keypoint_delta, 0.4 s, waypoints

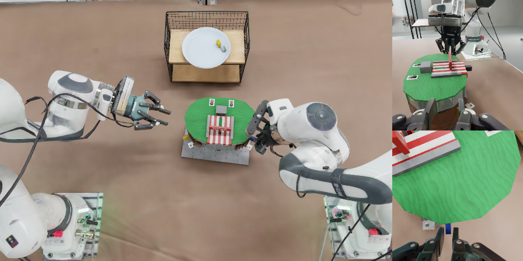R 193 920 282, -19 96 18, 50 -6 86, 14. L -126 841 332, 91 37 -18, -20 1 -98, 31. Camera 1065, -3 95 32, 100 3 0

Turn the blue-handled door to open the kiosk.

R502511515500500477496502489 L500500500501500504499500496
